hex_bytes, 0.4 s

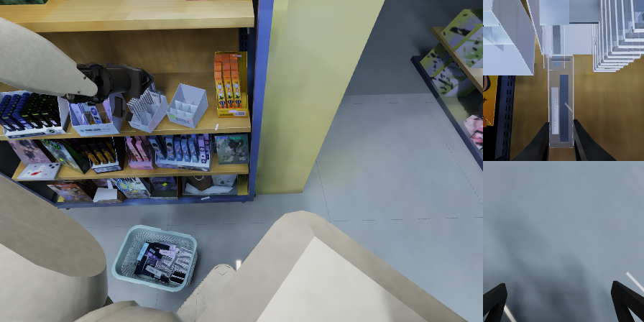R 553 1104 11, 55 63 55, 78 -13 -62, 89. L -267 444 556, 36 55 75, -91 2 41, 20. Base. Head 40 58. Camera 1156, 0 84 54, 100 0 0

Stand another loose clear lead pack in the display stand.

8008008008008008000318887E08797FE8157F7E8C800800800800800
